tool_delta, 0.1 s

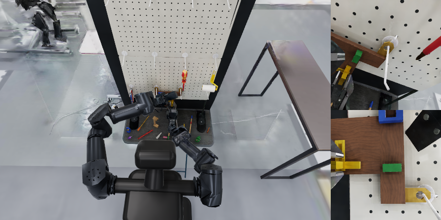R 57 1115 798, 4 -1 100, 100 2 -4, 22. L 25 989 768, 42 60 68, 36 57 -74, 0. Camera 1369, 0 83 55, 100 -1 0

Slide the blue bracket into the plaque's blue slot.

R499501497500500499498 L506515483501500498500
